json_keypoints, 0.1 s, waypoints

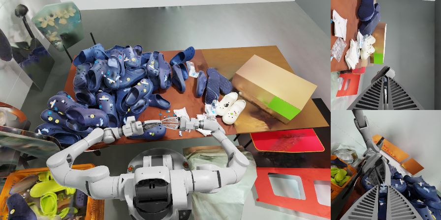R 439 -60 253, 13 99 1, 77 -10 63, 17. L 441 -33 257, 22 -98 -2, 9 0 100, 5. Camera -146 -40 1298, 55 -4 -84, -7 -100 -1
{"right": {"points": [424.1, -179.4, 252.2, 425.1, -58.5, 241.5, 453.3, -62.3, 264.5]}, "left": {"points": [414.9, 84.5, 259.6, 441.9, -32.7, 269.5, 439.6, -32.6, 244.2]}}

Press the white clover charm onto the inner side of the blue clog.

{"right": {"points": [423.9, -179.6, 252.8, 428.2, -59.2, 244.5, 449.7, -61.9, 261.8]}, "left": {"points": [415.1, 84.6, 259.5, 442.5, -32.6, 275.6, 439.2, -32.4, 237.6]}}
